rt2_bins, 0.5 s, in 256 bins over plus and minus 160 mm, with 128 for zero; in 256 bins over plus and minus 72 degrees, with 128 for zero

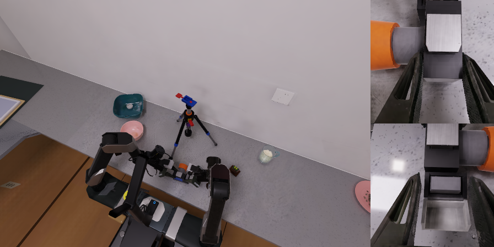R 226 -127 71, -8 75 -65, 100 9 -1, 41. L 214 -46 57, 8 -82 -57, -100 -9 0, 32. Camera -161 -277 1152, 54 24 -81, 41 -91 0

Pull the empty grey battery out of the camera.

0 130 130 120 125 126 128 137 128 128 128 128 128 128 255
